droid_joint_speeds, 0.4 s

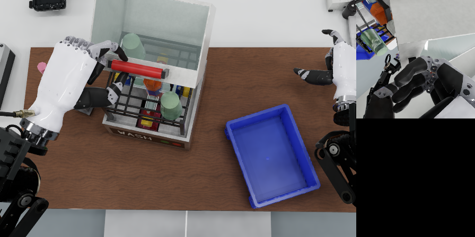R joints 22 -22 56 72 -101 -17 -25, 546 -259 128, 64 66 -39, 77 -55 33, 92, tips -57 91 190, -56 196 199, -63 120 151, -83 124 141, -103 129 132. L joints -8 21 -76 -118 115 -7 8, 411 111 366, 29 -88 -37, 75 -3 66, 15, tips 36 117 188, 39 171 198, 43 127 147, 64 131 139, 85 135 132. Camera 159 4 976, 26 3 -96, 2 -100 -3

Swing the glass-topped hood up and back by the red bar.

[0.00, 0.00, 0.00, 0.00, 0.00, 0.00, 0.00, 0.00, 0.000, 0.000, 0.000, 0.000, 0.000, 0.000, 0.000, 0.000, 0.000, 0.000, 0.000, 0.000, 0.000, 0.000, 0.000, -0.65, -0.13, 0.04, 0.47, -0.11, -0.20, 0.09, 1.00, 0.000, 0.000, 0.000, 0.000, 0.000, 0.000, 0.000, 0.000, 0.000, 0.000, 0.000, 0.000, 0.000, 0.000, 0.000]
